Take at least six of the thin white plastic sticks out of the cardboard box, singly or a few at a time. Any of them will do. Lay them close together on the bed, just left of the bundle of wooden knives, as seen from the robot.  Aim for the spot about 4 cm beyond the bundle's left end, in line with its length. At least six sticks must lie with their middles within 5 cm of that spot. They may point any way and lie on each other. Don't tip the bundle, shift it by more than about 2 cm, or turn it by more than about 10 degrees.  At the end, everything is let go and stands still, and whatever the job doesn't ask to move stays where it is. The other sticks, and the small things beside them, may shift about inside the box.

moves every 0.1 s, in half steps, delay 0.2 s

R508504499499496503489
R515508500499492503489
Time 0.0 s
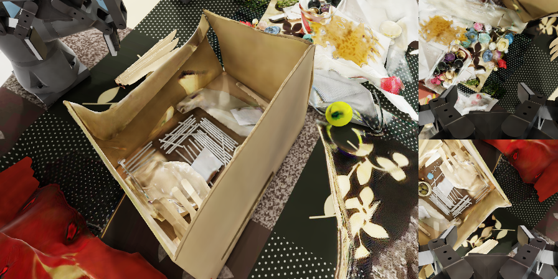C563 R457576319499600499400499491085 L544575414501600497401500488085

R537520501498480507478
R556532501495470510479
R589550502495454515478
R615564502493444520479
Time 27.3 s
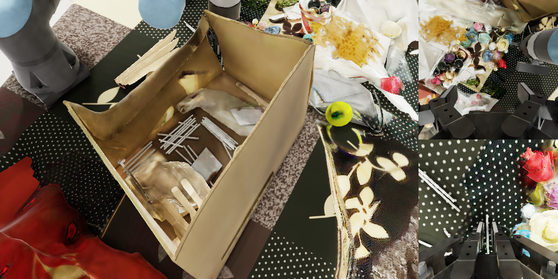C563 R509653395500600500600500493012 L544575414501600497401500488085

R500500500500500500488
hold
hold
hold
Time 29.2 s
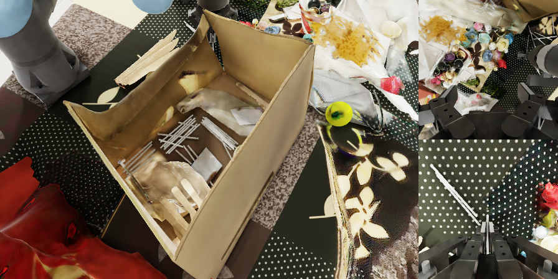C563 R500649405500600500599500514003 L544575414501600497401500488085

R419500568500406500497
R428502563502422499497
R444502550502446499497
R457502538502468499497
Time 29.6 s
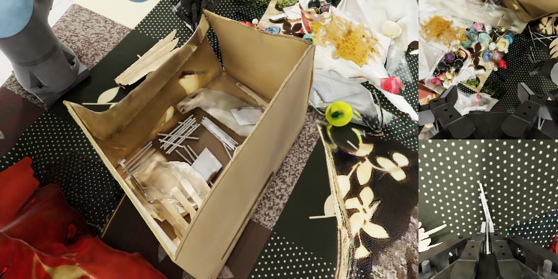C563 R490649413499600500585501553003 L544575414501600497401500488085

R473500525499482498497
R484500515499492498497
R492498507
R497498503
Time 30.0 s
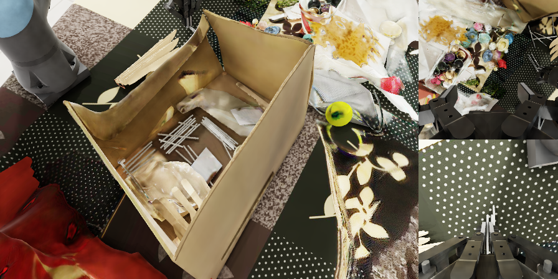C563 R485650418499600500577501564003 L544575414501600497401500488085

hold
hold
hold
hold
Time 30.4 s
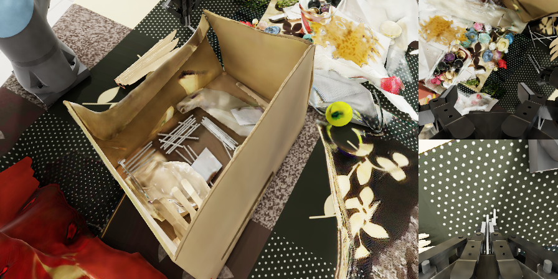C563 R484649418500600500576500565003 L544575414501600497401500488085

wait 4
R500506500
R500512500
R500516500
R500520500
R500516500
R500512500
R500508500
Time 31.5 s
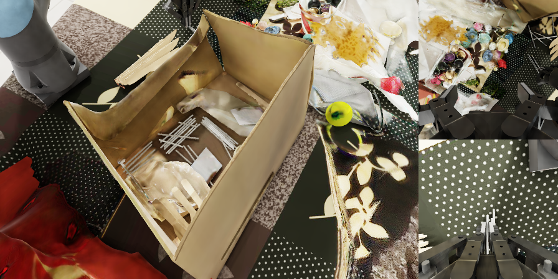C563 R484651418500600500576500565003 L544575414501600497401500488085

R498506501
R497504499
hold
hold
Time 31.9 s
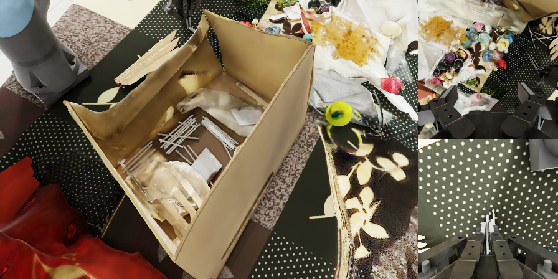C563 R484651418500600500576500565003 L544575414501600497401500488085

R500502500501500502514
R500500500500500500509
R500500500500500500509
R502498499500500500509
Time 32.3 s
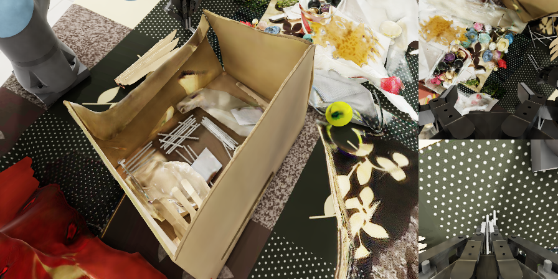C563 R484652418500600500576500565003 L544575414501600497401500488085

hold
hold
hold
hold
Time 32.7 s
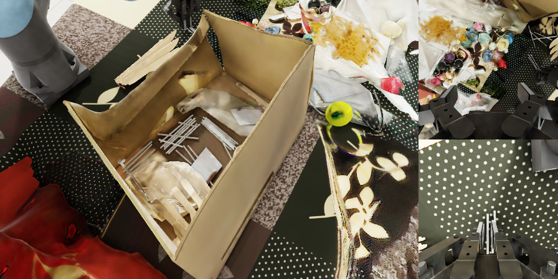C563 R484652418500600500576500565012 L544575414501600497401500488085

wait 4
R500494500
R500488500
R504472488500500500519
R510460477500500500519
R523458448500486500519
R534462422500474500519
R538476399500448500506
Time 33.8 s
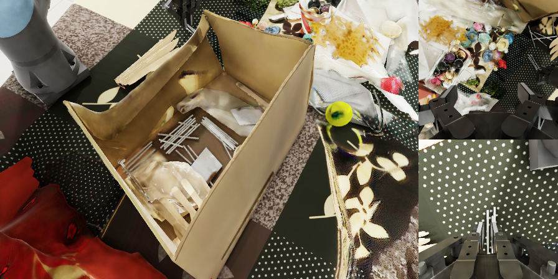C563 R485648416500600500576500565025 L544575414501600497401500488085

R539490381500426500500
R524502375500408500500
R510512372500398500500
R485518379500398500500
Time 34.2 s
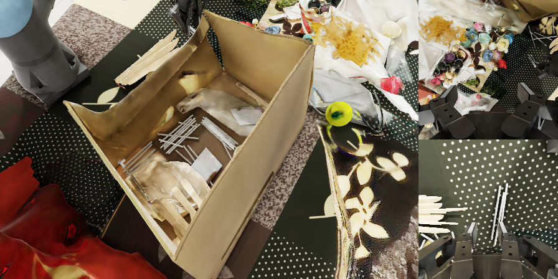C563 R490645404500600500559500581031 L544575414501600497401500488085

R464524385500402500500
R454524404500422500500
R449522419500440500500
R456518442501462502500
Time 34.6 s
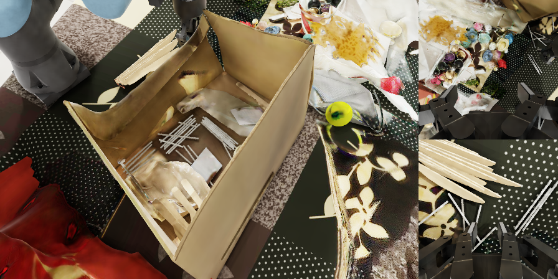C563 R488647389500600500521500598031 L544575414501600497401500488085

R464514458501478502500
R475510475501488502500
R484508487
R489506494
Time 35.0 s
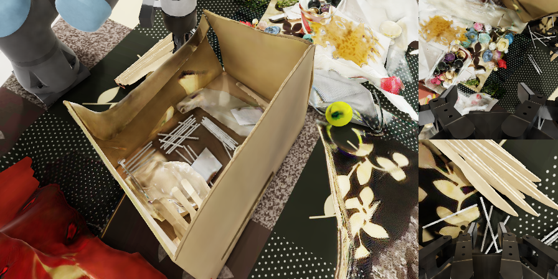C563 R484649382500600500506500600031 L544575414501600497401500488085

R493504498
R496502500
R496502500
R496502501
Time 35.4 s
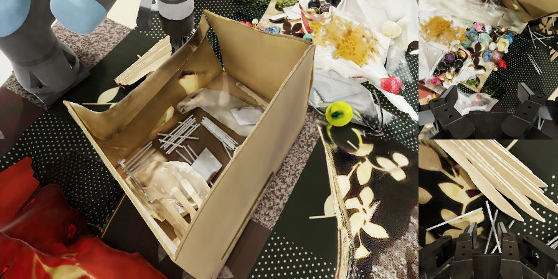C563 R483649382499600500505500600031 L544575414501600497401500488085

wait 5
R501504502
R501506502
R501512502
R501518502
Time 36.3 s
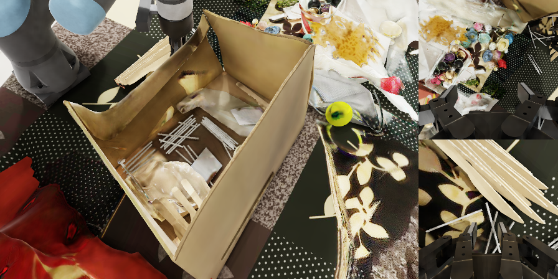C563 R482650382499600500505500600031 L544575414501600497401500488085

R501518502
R499518503
R499514503
R499510503
